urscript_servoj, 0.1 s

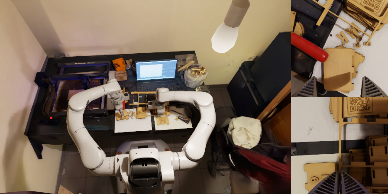R joints 26 -38 -115 -104 44 -60 41, 472 -147 40, 0 0 -100, 100 -6 0, 3. L joints -34 33 119 -91 -78 67 -23, 504 171 80, -1 0 -100, -88 -47 1, 79. Camera -165 7 1399, 52 -3 -86, -7 -100 0
servoj([0.4506, -0.6560, -2.0116, -1.8230, 0.7657, -1.0505, 0.7197]) # right
rq_move(248) # right
servoj([-0.5919, 0.5793, 2.0789, -1.5900, -1.3584, 1.1724, -0.3941]) # left
rq_move(88) # left

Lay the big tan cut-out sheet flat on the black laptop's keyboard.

servoj([0.4822, -0.6664, -2.0101, -1.8435, 0.7672, -1.0627, 0.7404]) # right
rq_move(255) # right
rq_move(84) # left
